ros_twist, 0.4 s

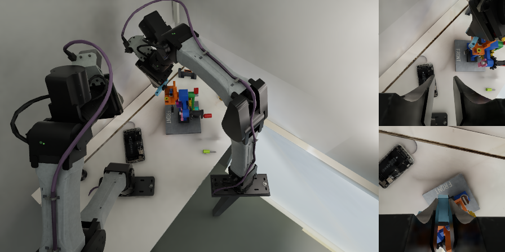R 304 92 221, 24 49 -84, 89 -46 -2, 13. L 164 182 325, 85 -9 -51, 0 -99 17, 26. Camera -192 -8 837, 47 -2 -88, -2 -100 1

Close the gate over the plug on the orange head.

right_twist: {linear: {x: 0.000, y: -0.001, z: -0.019}, angular: {x: -0.01, y: 0.01, z: 0.06}}
right_gripper: {position: 0.000}
left_twist: {linear: {x: 0.000, y: 0.000, z: 0.000}, angular: {x: 0.00, y: 0.00, z: 0.00}}
left_gripper: {position: 0.027}
